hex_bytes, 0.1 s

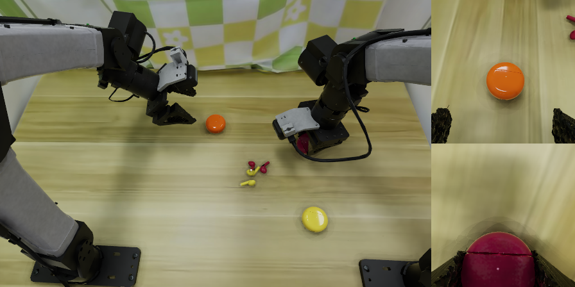R 196 536 297, -10 99 -8, -25 5 97, 49. L -71 479 365, 73 69 1, 3 -1 -100, 78. Camera 560, -2 87 49, 100 3 0

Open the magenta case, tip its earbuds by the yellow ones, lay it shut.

7A780380E7FB8107FFEDE8008008008008008002AD
